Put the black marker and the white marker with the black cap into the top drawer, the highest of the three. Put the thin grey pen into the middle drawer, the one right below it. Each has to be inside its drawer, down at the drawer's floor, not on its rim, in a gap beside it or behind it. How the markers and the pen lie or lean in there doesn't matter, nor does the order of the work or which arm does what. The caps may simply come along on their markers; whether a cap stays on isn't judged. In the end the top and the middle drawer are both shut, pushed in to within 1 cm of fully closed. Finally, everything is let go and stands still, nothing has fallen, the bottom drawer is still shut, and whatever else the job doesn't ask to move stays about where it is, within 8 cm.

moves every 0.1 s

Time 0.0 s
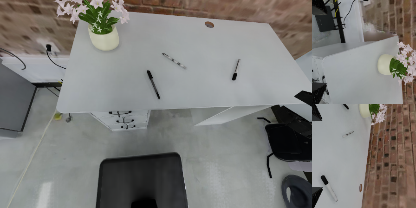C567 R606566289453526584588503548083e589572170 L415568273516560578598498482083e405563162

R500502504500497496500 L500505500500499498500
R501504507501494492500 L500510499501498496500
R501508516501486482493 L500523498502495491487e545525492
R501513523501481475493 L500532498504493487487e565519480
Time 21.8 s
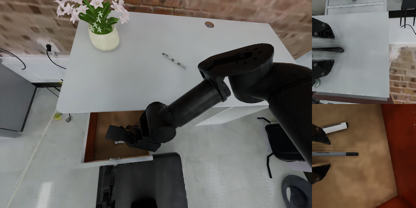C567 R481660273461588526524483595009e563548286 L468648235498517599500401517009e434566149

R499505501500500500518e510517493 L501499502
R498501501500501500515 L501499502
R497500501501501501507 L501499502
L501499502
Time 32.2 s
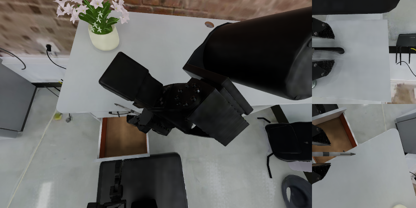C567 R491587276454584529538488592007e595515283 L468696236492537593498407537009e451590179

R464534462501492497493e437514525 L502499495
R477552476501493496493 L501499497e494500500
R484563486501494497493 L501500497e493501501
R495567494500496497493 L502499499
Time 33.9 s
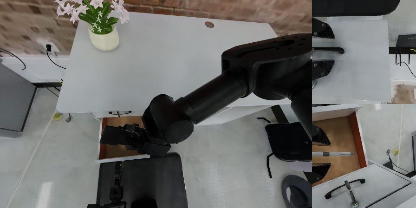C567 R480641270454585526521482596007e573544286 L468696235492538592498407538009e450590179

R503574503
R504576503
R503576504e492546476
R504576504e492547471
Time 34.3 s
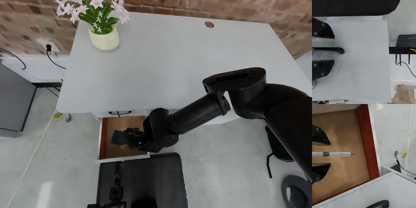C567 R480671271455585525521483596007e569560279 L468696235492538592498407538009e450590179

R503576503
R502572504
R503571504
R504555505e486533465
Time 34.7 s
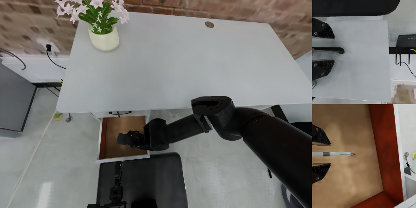C567 R480698273455586525521483596007e561575267 L468696235492538592498407538009e450590179

R504541504e490526469
R503527504
R500519503
R500510502501500499520
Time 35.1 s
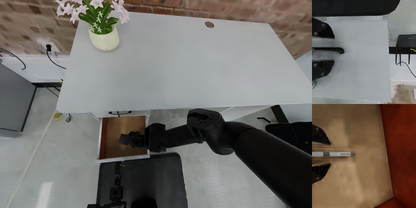C567 R481708273456586525522483596008e558582259 L468696235492538592498407538009e450590179

R500504501501500499520
R499501500500500500517e504504494
R500501500500500500507e505504494
R502501500
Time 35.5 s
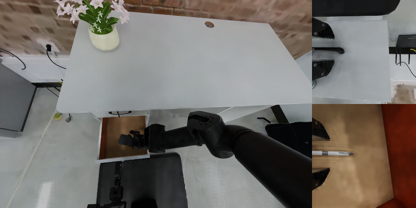C567 R480709273456586525521483596025e558583257 L468696235492538592498407538009e450590179

hold
hold
hold
hold
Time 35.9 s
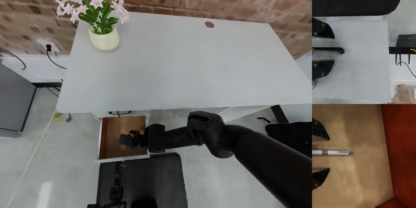C567 R480709274456586526521482596025e558583257 L468696235492538592498407538009e450590179

hold
hold
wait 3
R501493500
R501487499
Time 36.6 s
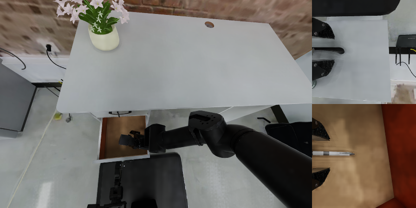C567 R481708273456586525521483596025e559583258 L468696235492538592498407538009e450590179

R502468500
R502452499
R501437498e536477524
R499430496e535477521
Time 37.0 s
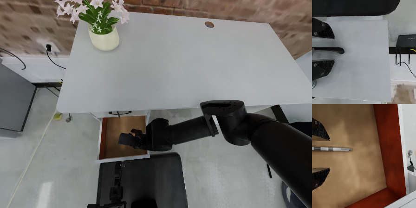C567 R484689272458587526522482596025e571575267 L468696235492538592498407538009e450590180

R503429495 L500500505
R507429497 L499500509e492502505
R521435497 L498500522e488503508
R529438498 L497500534
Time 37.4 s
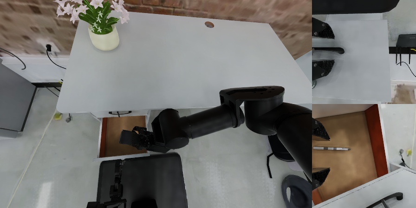C567 R489666271457586526522483596025e584565272 L468696237492538592498408538009e448590181

R537449498 L495500546
R538455498 L494500551
R530470498 L494500555
R519481497 L494500556
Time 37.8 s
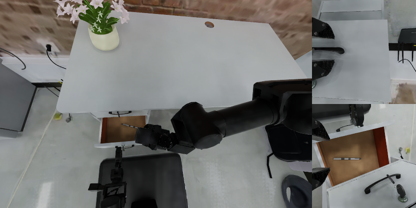C567 R504648270456586526522482596025e601552271 L466696258492538592498407537009e444593188

R508492498 L494500555
R504498499 L494500555
L494500555
L494500555
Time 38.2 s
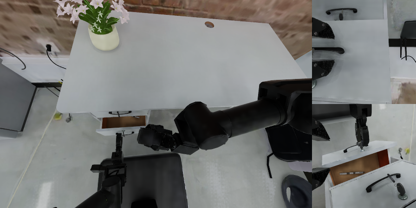C567 R506647270456586525521483596025e603551270 L465696278493537592498407537009e443594197

L495500549
L495500544
L497500533
L498500525
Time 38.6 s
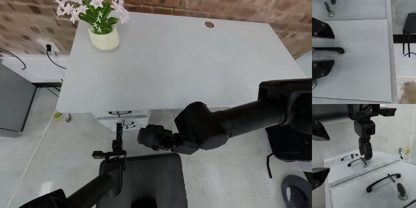C567 R506647270456586525521483596025e603551270 L464696293493537593498407537009e445595206

L499500516
L499500513
L500500509500500499518
L500501507500500499518
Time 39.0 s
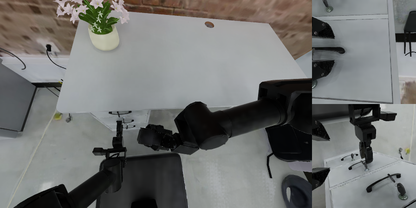C567 R506647270456586525521483596025e603551270 L464696296493537593498407537010e445595208

L499501504499499499516
L493503500498498501508
L492502500
L492503499
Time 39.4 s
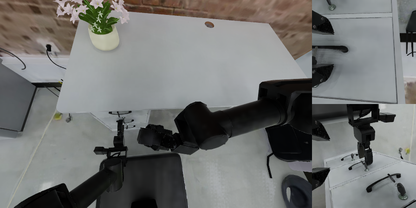C567 R506647270456586525521483596025e603551270 L465695297494537593497407537026e446595209

L493502499
L496501500
L498501500
L498501500
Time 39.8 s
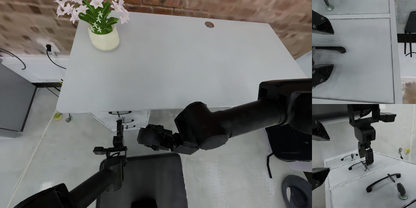C567 R506647270456586525521483596025e603551270 L464696297493538592497407538026e446595209

hold
hold
hold
R500500500500500500540 L501500497
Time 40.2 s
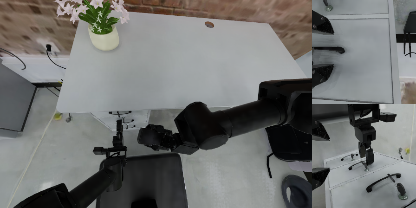C567 R506647270456586525521483596029e603551270 L464696297492538592498407538026e445595209

R500500500500500500540 L501499494
R500500500500500500540 L502498488
R500500500500500500531 L501499482
R500500500500500500520 L501496473500501500525
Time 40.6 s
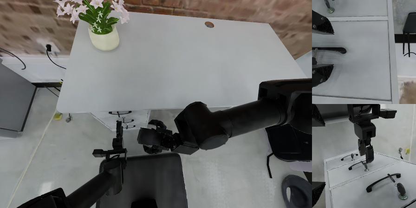C567 R506647270456586525521483596074e603551270 L464694293492537592497407537029e443595205

R500500500500500500511 L501493467500501500525
L501493462499501499540
L502492462499501499532
L501494471500500500530
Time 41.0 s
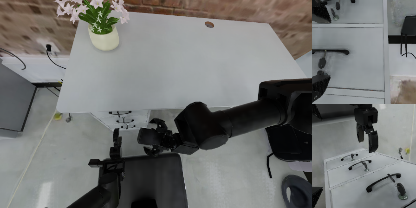C567 R506647270456586525521483596082e603551270 L463691282493537592497407537064e438594195

L502497480500500500518
L502498490500500500510
L501499495
L500500498
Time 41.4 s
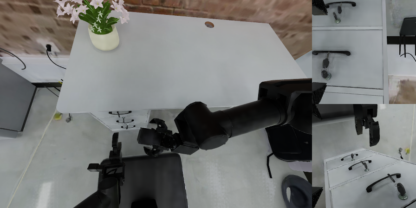C567 R506647270456586525521483596082e603551270 L463690278492537592497407537082e437593192

Le496500502
L501500498
hold
hold
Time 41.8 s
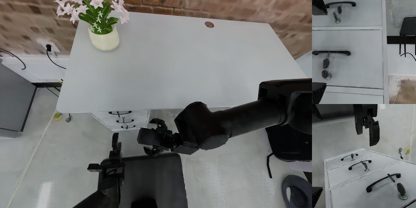C567 R506647270456586525521483596082e603551270 L463690278492537593498407537082e436593193

hold
hold
hold
hold
